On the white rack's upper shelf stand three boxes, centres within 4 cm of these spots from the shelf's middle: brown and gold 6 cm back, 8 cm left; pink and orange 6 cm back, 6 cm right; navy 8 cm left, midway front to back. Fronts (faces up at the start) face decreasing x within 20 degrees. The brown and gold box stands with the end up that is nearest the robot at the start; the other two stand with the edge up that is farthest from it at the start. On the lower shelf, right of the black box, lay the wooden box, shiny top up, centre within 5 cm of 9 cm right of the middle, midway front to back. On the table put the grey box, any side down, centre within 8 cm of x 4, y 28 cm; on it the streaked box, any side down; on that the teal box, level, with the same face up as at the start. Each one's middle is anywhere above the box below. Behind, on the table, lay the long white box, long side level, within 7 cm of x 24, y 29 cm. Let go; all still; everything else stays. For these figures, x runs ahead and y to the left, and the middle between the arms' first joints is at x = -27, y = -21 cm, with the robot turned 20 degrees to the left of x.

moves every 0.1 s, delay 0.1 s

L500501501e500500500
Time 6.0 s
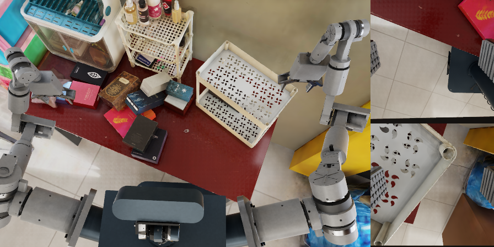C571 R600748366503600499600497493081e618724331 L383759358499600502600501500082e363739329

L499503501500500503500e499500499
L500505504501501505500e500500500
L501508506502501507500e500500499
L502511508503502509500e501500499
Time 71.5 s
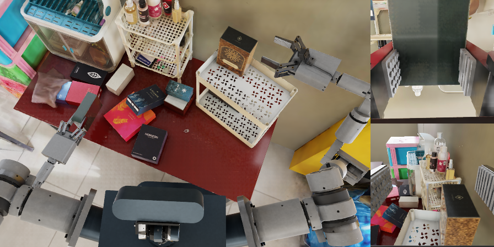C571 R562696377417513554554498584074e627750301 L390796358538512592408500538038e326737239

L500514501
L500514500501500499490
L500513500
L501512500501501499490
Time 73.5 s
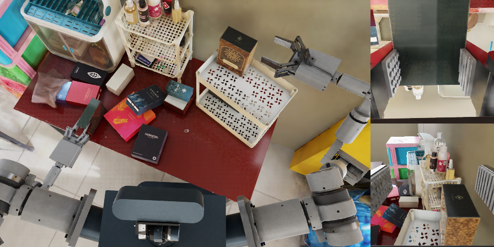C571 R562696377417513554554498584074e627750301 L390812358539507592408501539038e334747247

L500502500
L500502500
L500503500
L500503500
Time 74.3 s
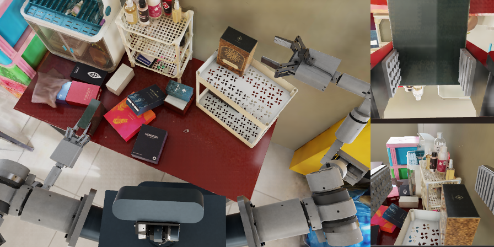C571 R562696377417513554554498584074e627750301 L390814358539507592408501539038e335748248

hold
hold
hold
hold
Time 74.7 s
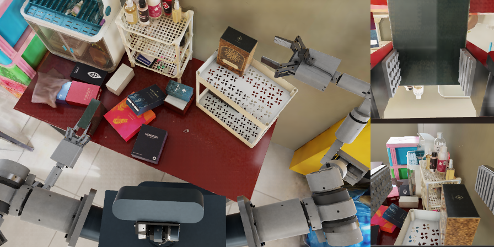C571 R562696377417513554554498584074e627750301 L390814358539505592408500539038e336749248

hold
L500500500500500500532
L501500500500500500532
L501500500500500500530
L500500500500500500512
hold
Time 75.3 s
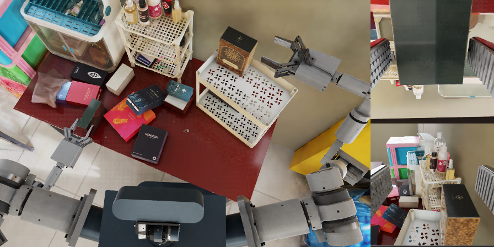C571 R562696377417513554554498584074e627750301 L390814358539505592408501539067e336749248

hold
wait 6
L495487487
L490475473
L491470470500499501500
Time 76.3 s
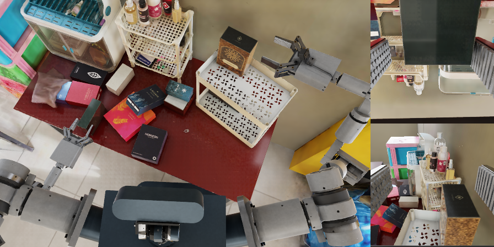C571 R562696377417513554554498584074e627750301 L390808356539503592408502539068e334747245

L495469473500499502500
L509469485499496507500
L522469498499492511500
L515480500500495505500
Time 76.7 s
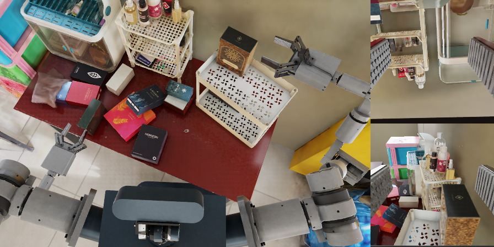C571 R562696377417513554554498584074e627750301 L390796348534507594406493535068e330737232

L503497498
L498501500
hold
hold
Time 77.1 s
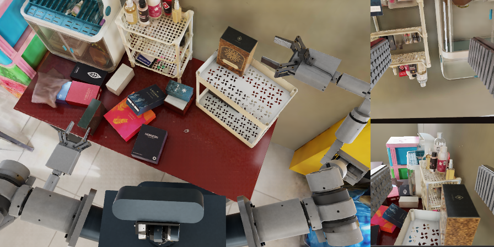C571 R562696377417513554554498584074e627750301 L393792348532507595406491532068e333738228

L505500502500501501500e500502503
L518501509501506506500e496505513
L535502518502512512500e491508527
L549502524504518518500e487509541
L557501524507522523500e485508550
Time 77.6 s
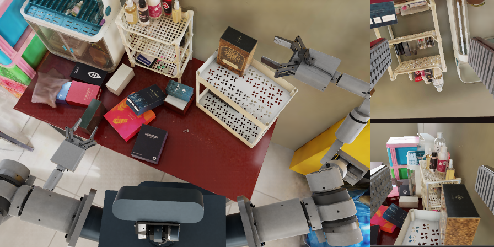C571 R562696377417513554554498584074e627750301 L403794352542511590413478543068e331740235

L560501524509525528500e484506559
L557503522511526531500e485501564
L548505520514526534500e487496565
L539505519517526535500e489491566
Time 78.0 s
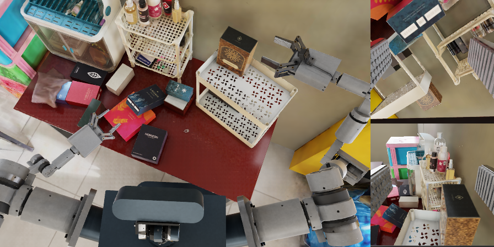C571 R562696377417513554554498584074e627750301 L428797360566523572453439563068e325741259

L527504519518524534500e491486562
L516505519517521533500e494483555
L505503519516518529500e495482546
L499502519513515525500e496482539
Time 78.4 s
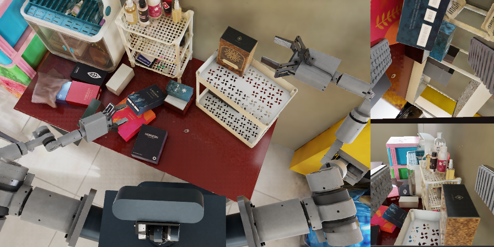C571 R562696377417513554554498584074e627750301 L438800366572541556512413549068e323736284

L496501516510511519500e498485528
L497498510507506510500e499491515
L499498504503502503500e500497505
hold
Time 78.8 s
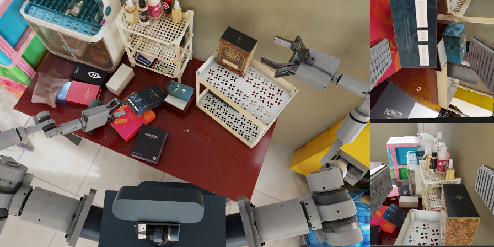C571 R562696377417513554554498584074e627750301 L437801372569550553537413533068e322730294

hold
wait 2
L502505504499500501500
L503510507
L505510507499500500500
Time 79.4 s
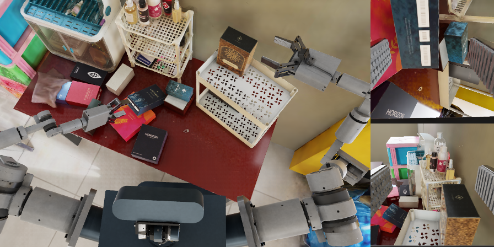C571 R562696377417513554554498584074e627750301 L437802373568551552539414533068e323730296

L505510507
L505509507499500501500
L504509506
L504507505
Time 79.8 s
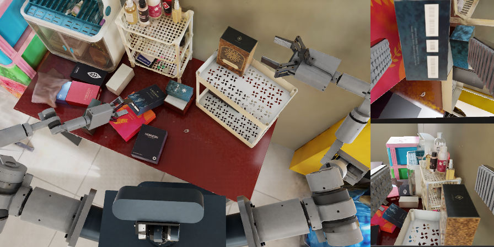C571 R562696377417513554554498584074e627750301 L439806375568552552539415534068e326732300

L504506504
L505504504
L505504505
L505504504
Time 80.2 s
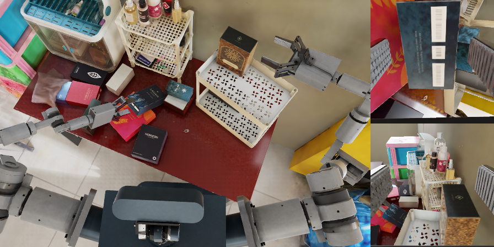C571 R562696377417513554554498584074e627750301 L441809377568553552540415535068e328733302

L504503503
L504502503
L503503503
L503502502
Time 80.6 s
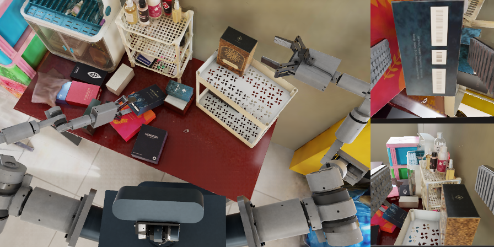C571 R562696377417513554554498584074e627750301 L442810379568553552540415535068e330734303

L503502502
L503502502
L502502502
L502501502
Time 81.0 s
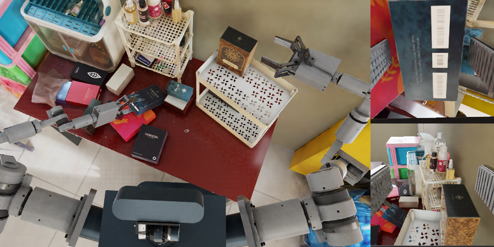C571 R562696377417513554554498584074e627750301 L443811379568553552540415535068e331735304

L502501502
L501501501
L501502501
L502502501
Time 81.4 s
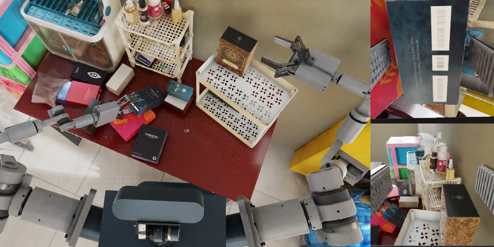C571 R562696377417513554554498584074e627750301 L444812380568553552540415535068e332735304

L502501501
L501501501
L501501502
L502501502
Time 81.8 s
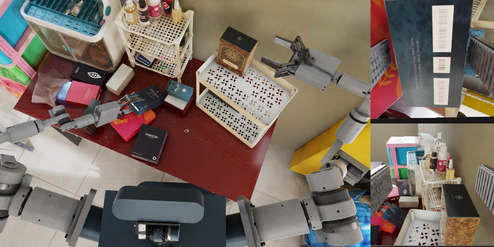C571 R562696377417513554554498584074e627750301 L445812380568553552540415535068e333736305

L502501501
L502501501
hold
hold
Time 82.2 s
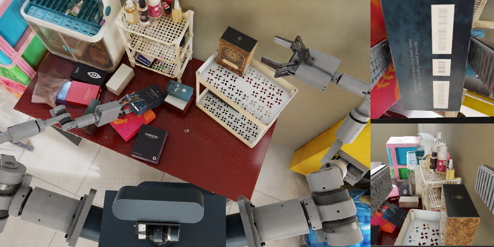C571 R562696377417513554554498584074e627750301 L446813381568552552539415535068e333736305

hold
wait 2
L500500500499500500460
L500500500499500500460
L500500500500500500460
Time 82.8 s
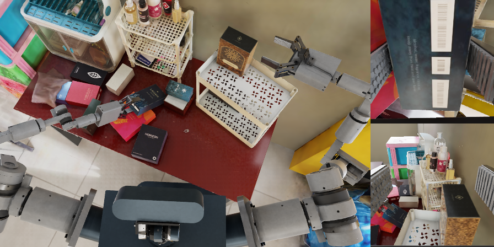C571 R562696377417513554554498584074e627750301 L446813381568553551539415535053e334736306

L499501500500500500460
L500501500500500500460
L500500501500500500460
L500500500500500500460
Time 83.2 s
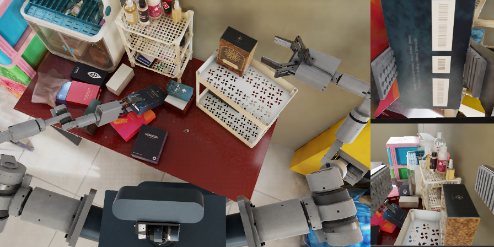C571 R562696377417513554554498584074e627750301 L446812381568552551539415535046e333736306

hold
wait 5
L492479500
L485459498
L483456498500501499490
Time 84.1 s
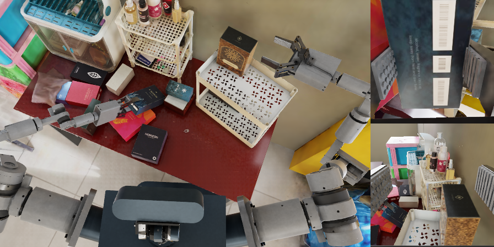C571 R562696377417513554554498584074e627750301 L443809380567554551540416536047e331732306

L484457498501501497490
L487471497504503491490
L491484496505505486490
L489492496504505486490
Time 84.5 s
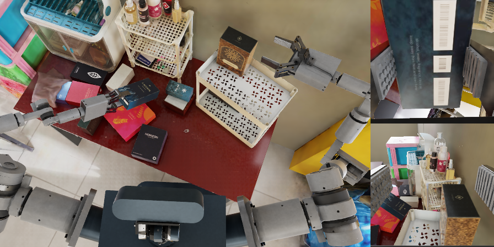C571 R562696377417513554554498584074e627750301 L438793379574544550532411532047e322720307

L490492494505506485490
L495495496503504492490
L498501499
L500499500500500500460
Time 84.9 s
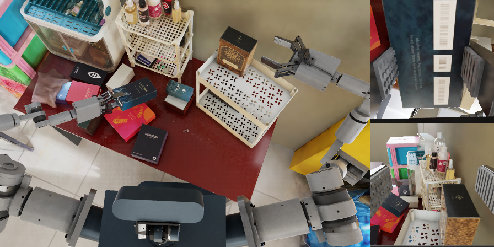C571 R562696377417513554554498584074e627750301 L434792378583531547520406527045e321717309

L501498500500500500460
L501499500500500499460
hold
hold
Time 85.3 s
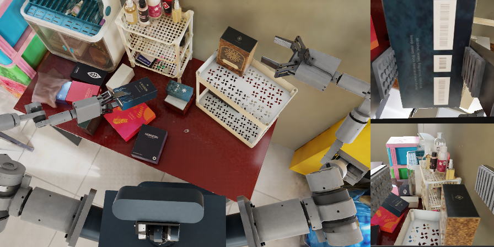C571 R562696377417513554554498584074e627750301 L434791378583530547519406527046e321717309

hold
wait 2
L500500497498499497490e499503497
L499500489491495489490e499510488
L496500480482490479490e498518476
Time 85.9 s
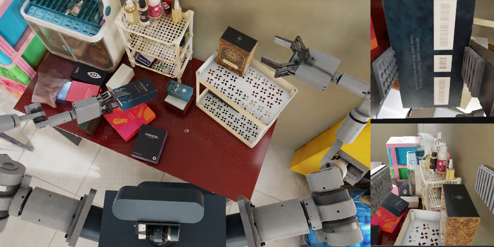C571 R562696377417513554554498584074e627750301 L434790377583528547514406531045e321718307

L489499474476486470490e498525464
L477500472473482464490e498528453
L462503472472478461490e499527444
L447502474474475460490e500523438
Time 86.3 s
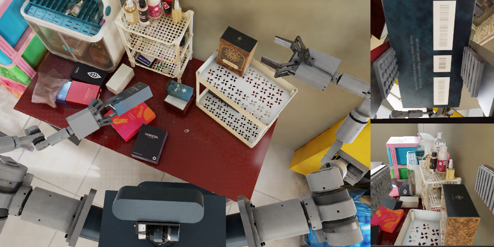C571 R562696377417513554554498584074e627750301 L428788368579509560462430560045e320727291

L435504473478474462490e501517435
L429505471482474465490e503511437
L432506470487476471490e504505445
L445508472491482480490e504501458
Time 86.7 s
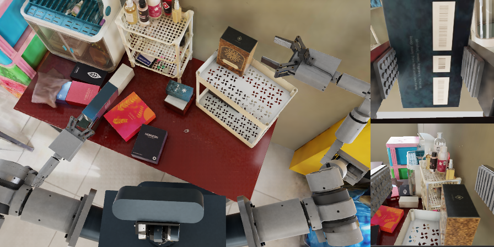C571 R562696377417513554554498584074e627750301 L400789357552496586415484550045e319734267

L464505481495489489490e502499473
L488503492498496497490e501499490
L498500498
hold
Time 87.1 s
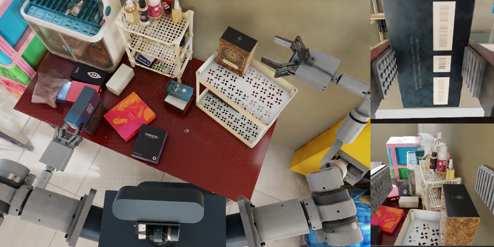C571 R562696377417513554554498584074e627750301 L388790352538496592408500538046e320734256

hold
hold
L500504500
L499507500501501499490
L499507500
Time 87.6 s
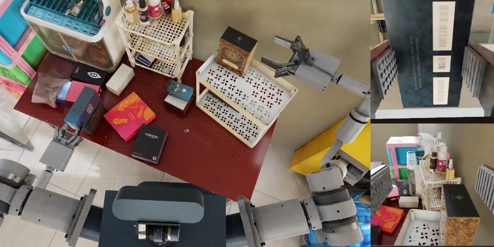C571 R562696377417513554554498584074e627750301 L387791351539495592408500539046e320735256

L500507501
L500506500501500500490
L499505500
L499505500
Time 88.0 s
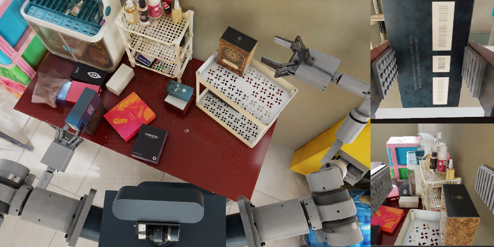C571 R562696377417513554554498584074e627750301 L387794351539494592408500539046e322737257

L500504500501501499490
L500504500
L500504501
L500503501
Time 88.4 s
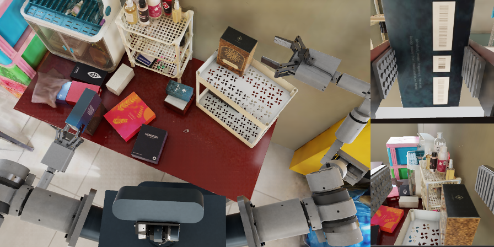C571 R562696377417513554554498584074e627750301 L387796352540493592408500540046e323739258

L500502500
L500502500
L500502500
L500502500
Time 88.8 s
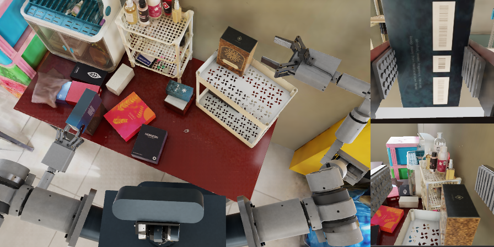C571 R562696377417513554554498584074e627750301 L387797352540493592408500540046e324739258

L499502500
L499502500501501500490
L500503500
L500503501
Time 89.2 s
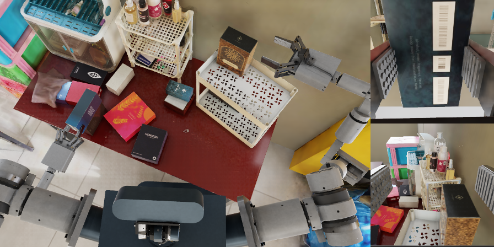C571 R562696377417513554554498584074e627750301 L386798352540492591409500540046e325740259

L500502500
L500502500
L500502500
hold
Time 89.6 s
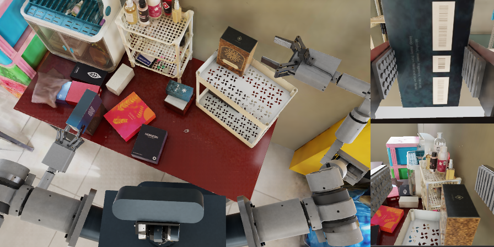C571 R562696377417513554554498584074e627750301 L386799352540492591409500541046e325741259

hold
hold
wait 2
L500501500500500499535
L500501500500500499535
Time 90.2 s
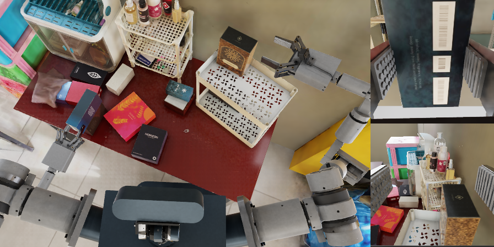C571 R562696377417513554554498584074e627750301 L386799352540491591409500541048e325741259

L500500500500500500533
L500500500500500500515
hold
hold
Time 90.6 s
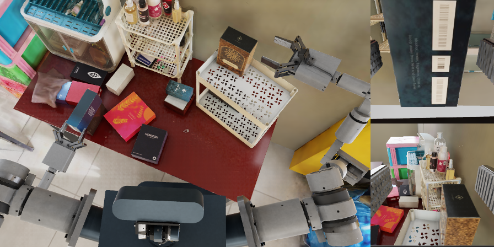C571 R562696377417513554554498584074e627750301 L387798352540491591409501541080e325741259

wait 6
L494485485
L488471470
L492464472501501503500
L499462481501501506500
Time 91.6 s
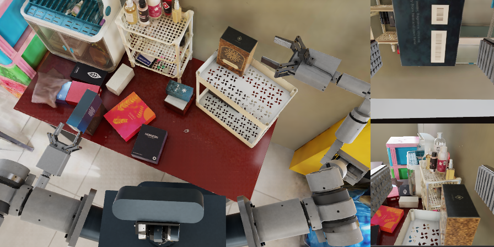C571 R562696377417513554554498584074e627750301 L384790345541490591409500541080e320735255

L511460496502501509500
L522460512504502512500
L525459516504503512500
L526458517504503512500
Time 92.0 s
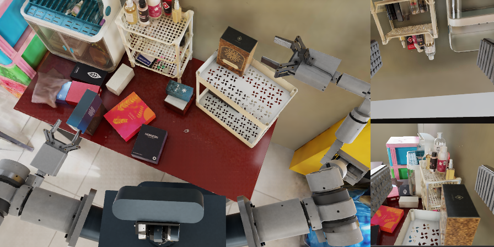C571 R562696377417513554554498584074e627750301 L391773345545492589411484543080e313723253

L526458517504503512500
L526458516504503512500
L525459516505503512500
L525459516505503512500
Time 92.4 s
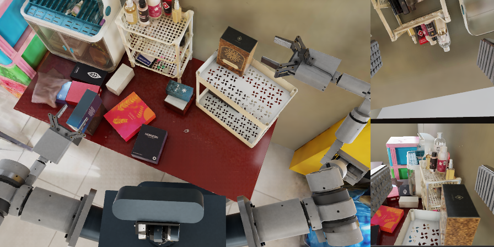C571 R562696377417513554554498584074e627750301 L402756352550495587418465545080e309716256

L526459517504502513500
L526457517504502512500
L514474509503502506500
L503491502
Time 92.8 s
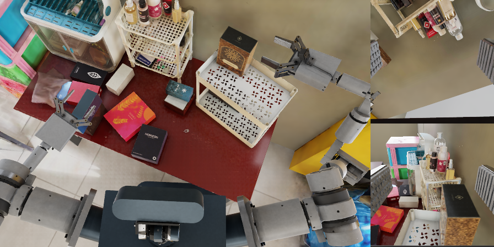C571 R562696377417513554554498584074e627750301 L413740358553499585427448545080e308714257

hold
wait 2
L502503501e501503501
L506512505498501502500e503508504
L512523509497504504500e505513510
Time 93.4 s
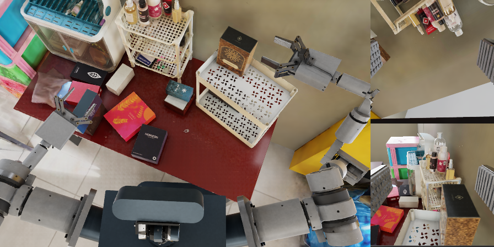C571 R562696377417513554554498584074e627750301 L414740358554499584428447546080e308715258

L518532514497505505500e507519516
L523541519496506506500e511525523
L529546522495508507500e514528529
L534552526494510509500e518530535
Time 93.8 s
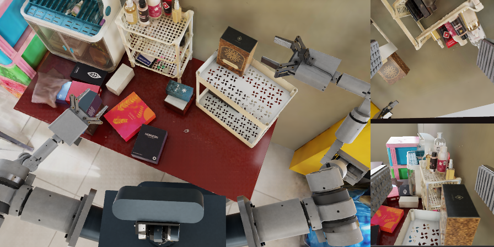C571 R562696377417513554554498584074e627750301 L422757364561510579438444555080e312724265

L538554529493511510500e522531541
L541554530493511510500e526529546
L545552531492512511500e531526552
L548549531491513511500e535522556
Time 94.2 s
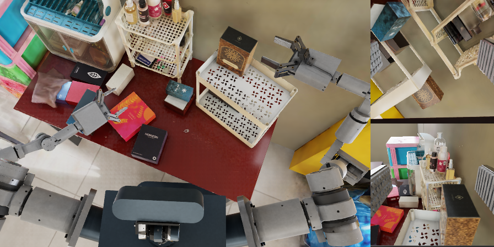C571 R562696377417513554554498584074e627750301 L439782375570529566458443570080e323735282

L548543530492513511500e539516559
L550536529492514512500e544510561
L549527527492514512500e547504561
L547518524492514512500e549497560
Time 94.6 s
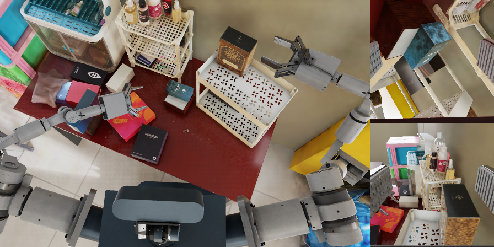C571 R562696377417513554554498584074e627750301 L459802385573551545484448584080e341742306

L544510520492514512500e550490557
L540502517493513512500e550484552
L534494514494512512500e548480545
L530489510494511511500e546477540
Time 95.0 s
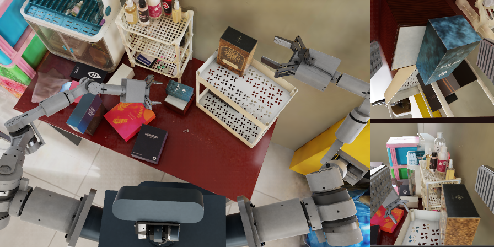C571 R562696377417513554554498584074e627750301 L476807391568569523511459590080e362737328

L526484508495510509500e542476533
L521483505496509509500e539476528
L517482504497507508500e533478522
L513484503497505506500e527481517
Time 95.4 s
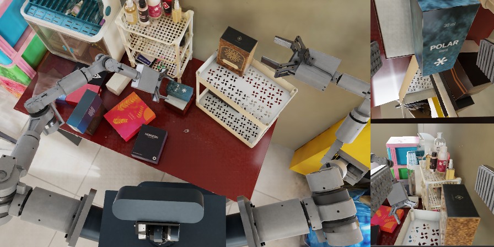C571 R562696377417513554554498584074e627750301 L485802393559580508530469590080e379728340

L510487502498504504500e520485511
L505492501499502502500e511492506
L502496501e504497502
hold
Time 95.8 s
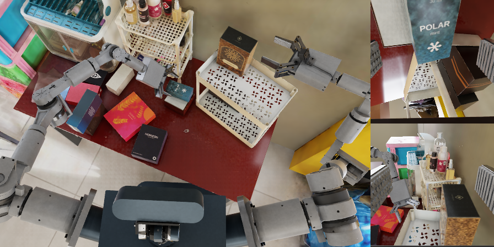C571 R562696377417513554554498584074e627750301 L488797394555583504536473589080e387723345

hold
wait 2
L503506500
L505511502
L506512502500501500500
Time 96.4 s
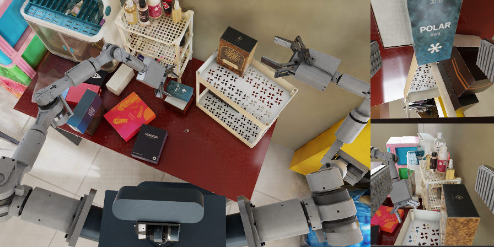C571 R562696377417513554554498584074e627750301 L489799394555583503536473590080e388723344

L506511502
L506511501
L505509501
L504508501
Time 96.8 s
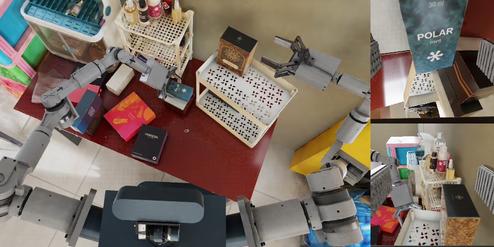C571 R562696377417513554554498584074e627750301 L491803395555584503536473589080e392725343

L503507501
L503507501
L503507501
L503506500
